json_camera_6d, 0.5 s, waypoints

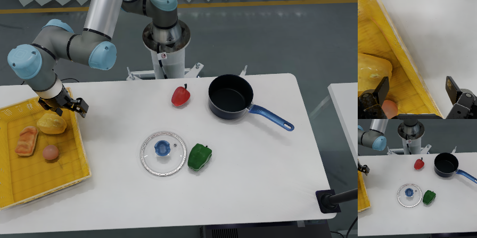R -382 -17 888, 2 44 90, 99 8 -6, 84. Camera 895, -1 -44 -90
{"arm": {"position": [-0.382, -0.017, 0.888], "rotation": [0.099, -0.892, 0.441, 0.995, 0.080, -0.062], "gripper": 0.084}}

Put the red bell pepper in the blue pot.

{"arm": {"position": [-0.175, -0.078, 0.921], "rotation": [0.244, -0.869, 0.430, 0.970, 0.213, -0.121], "gripper": 0.089}}
